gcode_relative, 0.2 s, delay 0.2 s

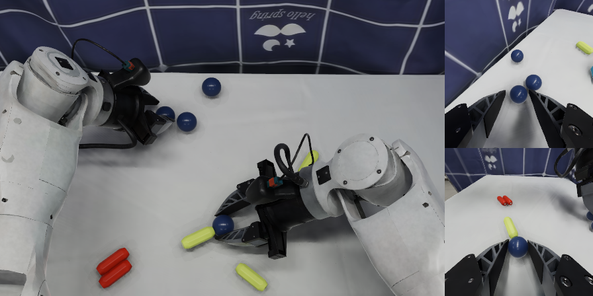R 402 3 21, -7 78 -62, 100 9 0, 35. L 598 119 33, 37 -52 -77, -81 -58 0, 44. Camera 104 6 815, 48 1 -88, 1 -100 0

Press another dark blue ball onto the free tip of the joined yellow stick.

T1 G91 G1 X0.0 Y0.0 Z0.0 A0.0 B0.0 C0.0 S20.5
T2 G91 G1 X0.4 Y-0.2 Z-0.5 A0.0 B0.0 C0.0 S41.3
